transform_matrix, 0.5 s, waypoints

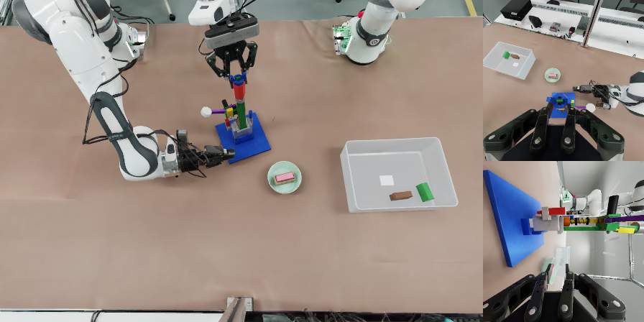R 509 -21 112, -19 97 -13, -7 12 99, 30. L 392 13 361, 44 17 -88, 35 -94 0, 31. Camera 871 50 1022, -35 -4 -94, 0 100 -4
right matrix: -0.979 -0.067 -0.191 0.509 -0.198 0.121 0.973 -0.021 -0.042 0.990 -0.132 0.112; gripper: 0.030
left matrix: 0.826 0.350 0.441 0.392 0.309 -0.937 0.166 0.013 0.471 -0.001 -0.882 0.361; gripper: 0.031

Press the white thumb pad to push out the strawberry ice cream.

right matrix: -0.979 -0.065 -0.192 0.509 -0.199 0.121 0.973 -0.021 -0.040 0.991 -0.131 0.112
left matrix: 0.823 0.354 0.444 0.393 0.311 -0.935 0.169 0.012 0.475 -0.001 -0.880 0.355; gripper: 0.000
